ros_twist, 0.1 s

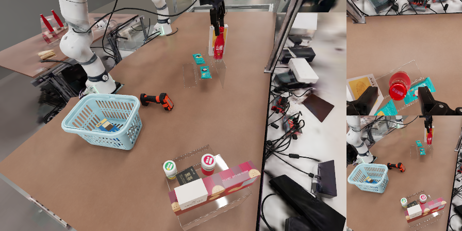R 683 294 316, 22 -3 -98, -5 -100 2, 64. Camera 841 -541 643, -36 56 -75, 91 41 -13

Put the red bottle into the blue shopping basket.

twist: {linear: {x: 0.005, y: -0.002, z: -0.007}, angular: {x: 0.00, y: 0.00, z: 0.00}}
gripper: {position: 0.024}
